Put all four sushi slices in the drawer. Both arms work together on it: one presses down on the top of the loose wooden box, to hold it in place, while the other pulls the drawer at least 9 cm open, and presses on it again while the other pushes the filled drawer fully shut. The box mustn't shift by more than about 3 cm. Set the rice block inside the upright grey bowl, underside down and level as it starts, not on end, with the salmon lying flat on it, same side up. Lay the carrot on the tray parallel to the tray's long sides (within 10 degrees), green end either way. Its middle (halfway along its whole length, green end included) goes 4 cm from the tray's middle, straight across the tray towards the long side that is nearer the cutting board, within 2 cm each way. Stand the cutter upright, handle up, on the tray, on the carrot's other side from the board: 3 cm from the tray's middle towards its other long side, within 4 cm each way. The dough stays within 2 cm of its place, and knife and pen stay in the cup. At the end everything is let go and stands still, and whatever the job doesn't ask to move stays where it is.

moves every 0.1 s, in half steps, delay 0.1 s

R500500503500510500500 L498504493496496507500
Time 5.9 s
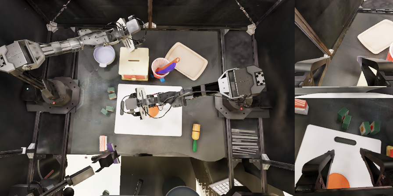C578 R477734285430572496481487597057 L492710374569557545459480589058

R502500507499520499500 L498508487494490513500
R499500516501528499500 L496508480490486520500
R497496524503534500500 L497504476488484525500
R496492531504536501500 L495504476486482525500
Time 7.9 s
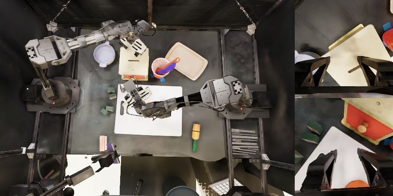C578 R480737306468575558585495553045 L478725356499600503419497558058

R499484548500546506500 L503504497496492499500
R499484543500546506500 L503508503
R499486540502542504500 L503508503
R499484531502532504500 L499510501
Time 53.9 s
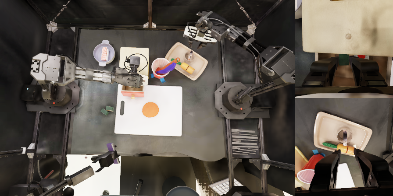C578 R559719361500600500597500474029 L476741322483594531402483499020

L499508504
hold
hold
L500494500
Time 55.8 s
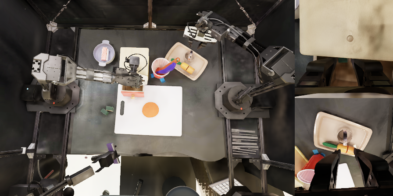C578 R559719361500600500597500474029 L476743323483593531402482499029

L516446482
L514418467497504497500
L504404457494506497500
L486410447493512496500
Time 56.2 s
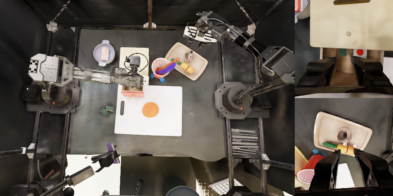C578 R559719361500600500597500474029 L477733319483594531402483499029

L473420440493516496500
L465444438490518496500
L455466437489520498500
L448498442487522499526
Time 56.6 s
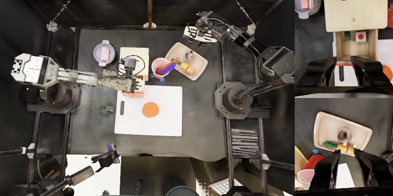C578 R559719361500600500597500474029 L473719309489596527401487508029

L445518445487522499526
L445534447487524499515
L444538446487524499500
L444538446487522499500
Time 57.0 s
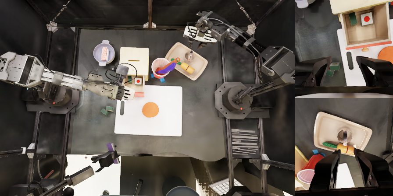C578 R559719361500600500597500474029 L464720299495598521403490522054

L444538446486522501500
L442540445487522502500
L444540446487522502500
L442540445486524503500
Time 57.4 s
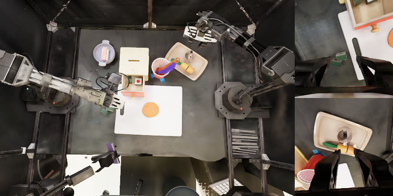C578 R559719361500600500597500474029 L454725290499599514407494535054

L444540446486522503500
L462530465492514503500
L466532469493512505500
L466534472493512505500
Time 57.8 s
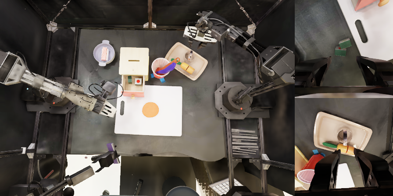C578 R559719361500600500597500474029 L447729282501600506411498546054

L466534472493512505500
L475528480496510504500
L480530487497508506500
L484530491499506504500
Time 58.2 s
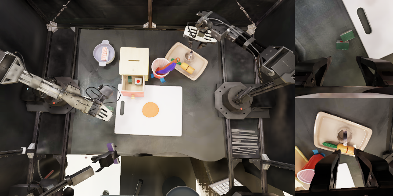C578 R559719361500600500597500474029 L442732277501600502414500551054

L485532492499506504500
L487530494499504504500
L487530496499504504500
L487530496500504506500
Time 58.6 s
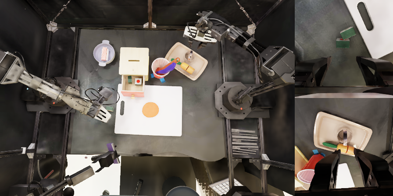C578 R559719361500600500597500474029 L441735276502600501415501553054

L487530494500504506500
L488528495500504506500
L490524499500504506500
L490522502502502507500
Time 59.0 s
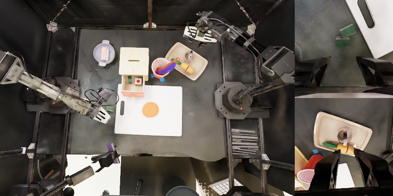C578 R559719361500600500597500474029 L440737275503600500416503554054

L490520502502502507500
L493518502502500507500
L493518502502500507500
L493518502502502507500
L494514503502500507500
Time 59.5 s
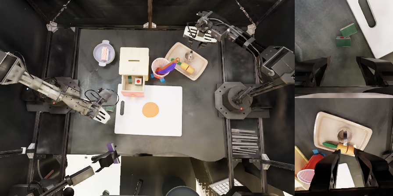C578 R559719361500600500597500474029 L439738275502600500416502554054

L497508503
L499504501
hold
hold
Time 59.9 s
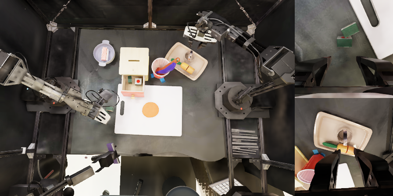C578 R559719361500600500597500474029 L439739275499600500416499555054

hold
L505508510
L508516518
L512526525
L514530526
L512528525
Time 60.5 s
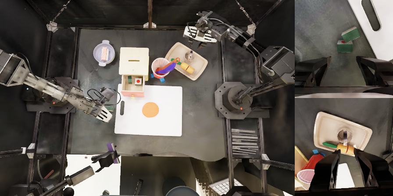C578 R559719361500600500597500474029 L440742277499600500416499555054

L511526521
L508520515
L505514510
L502508507
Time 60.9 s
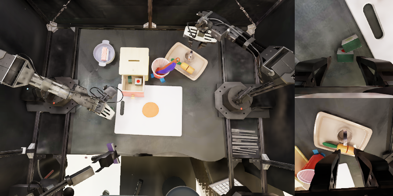C578 R559719361500600500597500474029 L442746280499600500416499555054

L502504504
L499502504501500499460
L500500503501502499460
L499500501500500500460
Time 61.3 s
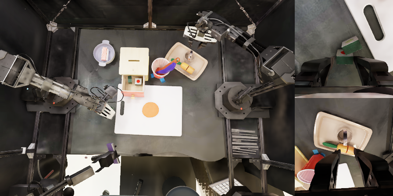C578 R559719361500600500597500474029 L442747281499600500416499555038

L499500501500500500466
L500498500499500499466
L500498500500500500466
L503474500
L507450498
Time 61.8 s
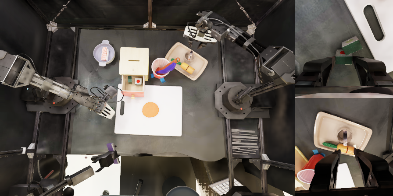C578 R559719361500600500597500474029 L442747281499600500416499555036

L519414503498496496490
L529390510495492493490
L542384525492488490490
L550388534491482489490
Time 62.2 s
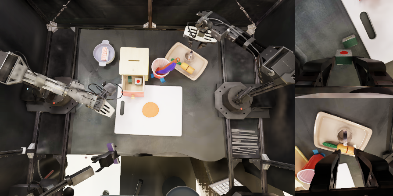C578 R559719361500600500597500474029 L444734283499600500415499553036

L554412541491478489490
L557430541491478489490
L561450542490478488490
L564462545491478486490
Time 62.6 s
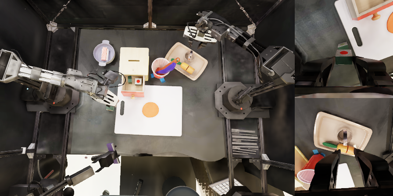C578 R559719361500600500597500474029 L452721290504600495409506541036

L566472546491476486490
L567474548492476488490
L569474549492476488490
L567472548492476485490
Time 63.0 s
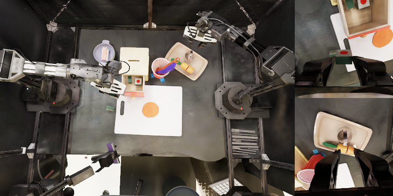C578 R559719361500600500597500474029 L461717298511599491404513526036

L567476548492476485490
L569480549494476483490
L570498545495476485490
L570512539495476485490
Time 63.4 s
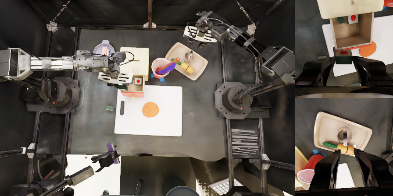C578 R559719361500600500597500474029 L471716307519598489403520512036

L558530526497482489490
L547544516498488490490
L535556500498492493490
L525560490498496496490
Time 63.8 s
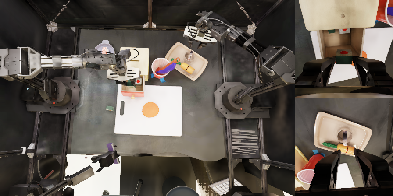C578 R559719361500600500597500474029 L480723311525596490403525502036

L515544489
L514534488
L513534485
L512532484
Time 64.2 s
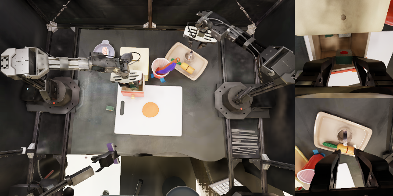C578 R559719361500600500597500474029 L482731311526596490403526500036

L511528485
L508516488
L508512491
L507512493
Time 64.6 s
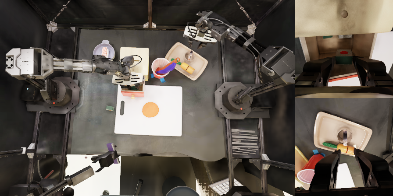C578 R559719361500600500597500474029 L483736310526596490403526500036

L505514494
L507514495
L507512495
L507510495
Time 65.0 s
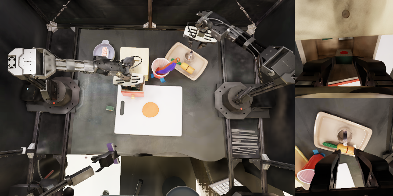C578 R559719361500600500597500474029 L483739310526596490403526500036

L506504497
L506500497
L506496497
L505496494
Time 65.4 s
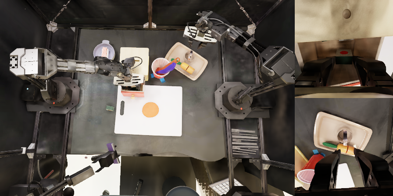C578 R559719361500600500597500474029 L484741310526596490403526500036

L505496494
L505496494
L504496496
L503496497
L503498497
L503496497
L503498500
hold
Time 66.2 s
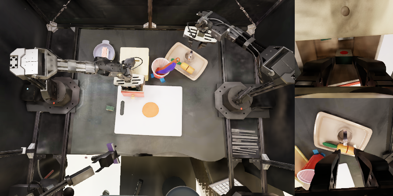C578 R559719361500600500597500474029 L484741309526596489404526501036

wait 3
L501498501
hold
hold
L501498501500500500514
L500498503500500500508
L500498500500500500506
hold
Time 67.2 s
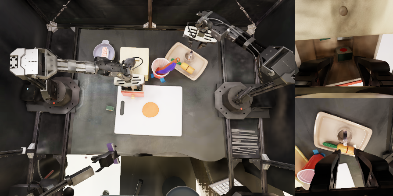C578 R559719361500600500597500474029 L484740309527596489404527501044

L497472506
L496446513
L488422513500506500500
L478410512503512500500
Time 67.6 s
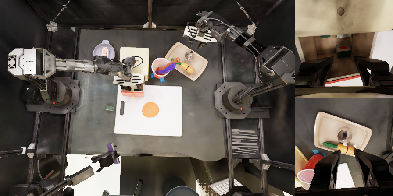C578 R559719361500600500597500474029 L484736310525596489403526502044

L472432499503524503500
L470452486503534503500
L468472476503540506500
L467478470504542504500
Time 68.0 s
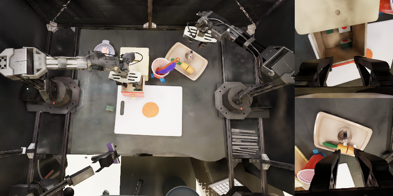C578 R559719361500600500597500474029 L479726309521597486404523518044

L470482467504544504500
L469482469504544504500
L466484472506544505500
L468482473507544504500
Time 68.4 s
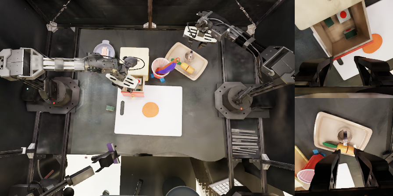C578 R559719361500600500597500474029 L474724304513598484412519544044

L466484472506544503500
L466484475506544503500
L465486473507544504500
L462488473507542504500
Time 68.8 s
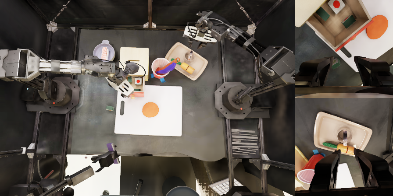C578 R559719361500600500597500474029 L469721300507599485428516567044

L461490475509544502500
L458492475509544502500
L458496475507544504500
L461498475507544504500
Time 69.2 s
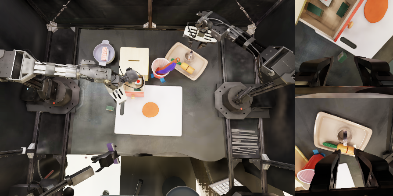C578 R559719361500600500597500474029 L463719296502599488449511585044

L461518475509542502500
L461536475510542501500
L463556475508544500500
L465564476508542500500
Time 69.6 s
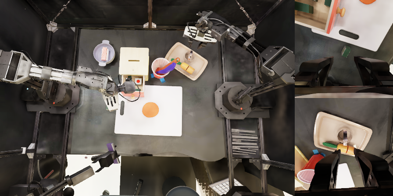C578 R559719361500600500597500474029 L457722291499600493474507596044

L475548486506528500500
L477544487504522501500
L477542490504522501500
L477544490504522501500
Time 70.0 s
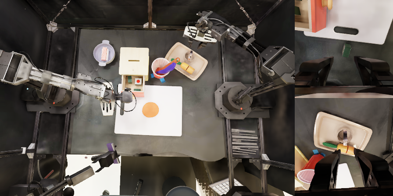C578 R559719361500600500597500474029 L454729288499600496492504600044

L478540488504520501500
L484528494503512503500
L484526496503510503500
L483526498504508504500
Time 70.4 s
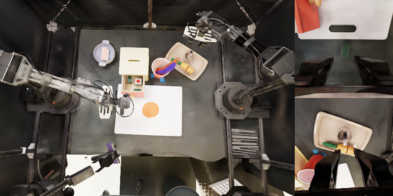C578 R559719361500600500597500474029 L452734286500600498503502600044

L484528496504510504500
L484528496503510506500
L484528496502510504500
L483528498503510503500
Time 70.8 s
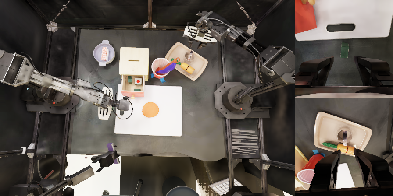C578 R559719361500600500597500474029 L451736286500600499508501600044

L484522499503506503500
L489516501
L490514502
L490512502
